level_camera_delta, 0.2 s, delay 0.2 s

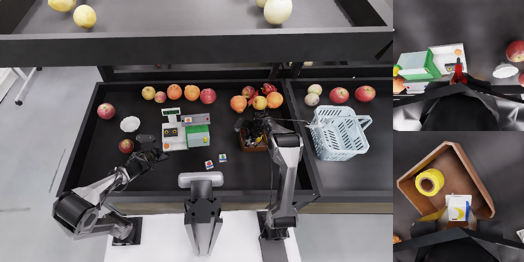R 261 1008 603, 1 99 17, -50 15 -86, 30. L -198 879 458, 5 78 62, -100 2 7, 12. Camera 1084, -2 84 54, 100 2 0

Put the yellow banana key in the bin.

R499519504502499500496 L500500500500500500488
